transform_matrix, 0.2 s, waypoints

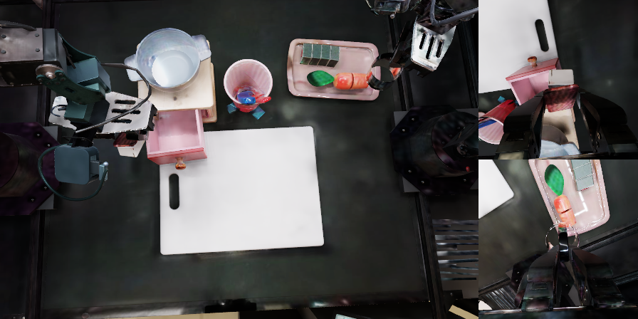R 151 -323 162, 0 14 -99, 91 -42 -6, 10. L 22 168 170, -18 -9 -98, 14 98 -11, 36. Camera -118 -9 699, 17 -2 -99, -5 -100 1
right matrix: 0.425 0.905 0.002 0.151 0.895 -0.421 0.144 -0.323 0.131 -0.060 -0.990 0.162; gripper: 0.010
left matrix: -0.975 0.135 -0.175 0.022 0.152 0.985 -0.087 0.168 0.161 -0.112 -0.981 0.170; gripper: 0.036

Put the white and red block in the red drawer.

right matrix: 0.188 0.982 0.029 0.206 0.952 -0.190 0.241 -0.324 0.242 -0.018 -0.970 0.141; gripper: 0.000
left matrix: -0.953 -0.019 -0.304 0.020 -0.005 0.999 -0.047 0.122 0.304 -0.044 -0.952 0.175; gripper: 0.025
